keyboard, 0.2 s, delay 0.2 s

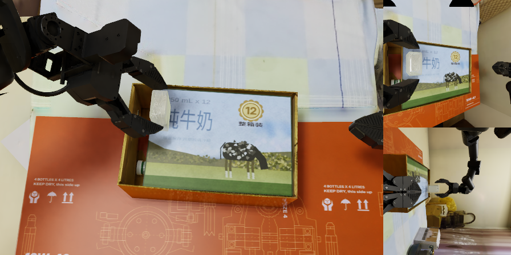R 268 654 211, -98 -2 18, 18 0 98, 0. L -73 666 253, 56 82 -5, -8 -1 -100, 72. Camera 845, -2 95 31, 100 2 0

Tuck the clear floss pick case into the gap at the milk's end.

L> r1 j8
